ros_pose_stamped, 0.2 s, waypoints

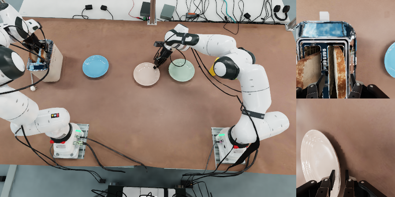R 522 -36 23, -42 48 -77, 50 -58 -64, 25. L 503 724 211, 0 0 -100, 7 -100 0, 56. Camera -188 19 1185, 36 0 -93, 2 -100 1
right_pose: {position: {x: 0.5218, y: -0.0360, z: 0.0233}, orientation: {x: -0.881, y: -0.330, z: 0.121, w: 0.317}}
right_gripper: {position: 0.0246}
left_pose: {position: {x: 0.5025, y: 0.7243, z: 0.2106}, orientation: {x: 0.999, y: 0.035, z: 0.002, w: 0.001}}
left_gripper: {position: 0.0562}

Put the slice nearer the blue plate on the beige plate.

right_pose: {position: {x: 0.5209, y: -0.0381, z: 0.0264}, orientation: {x: -0.881, y: -0.330, z: 0.122, w: 0.317}}
right_gripper: {position: 0.0243}
left_pose: {position: {x: 0.5073, y: 0.7264, z: 0.2105}, orientation: {x: 0.999, y: 0.034, z: 0.001, w: 0.000}}
left_gripper: {position: 0.0556}
